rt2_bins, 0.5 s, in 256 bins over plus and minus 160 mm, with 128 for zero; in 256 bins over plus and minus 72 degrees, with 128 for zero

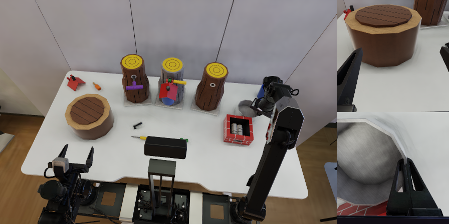R 427 -415 48, 23 -13 -96, -50 -86 -1, 3. L 124 337 123, 100 3 -1, 3 -100 1, 96. Camera -154 -17 865, 55 4 -83, 10 -99 3

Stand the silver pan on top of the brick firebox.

0 128 128 151 128 128 128 255 128 128 128 128 128 128 0
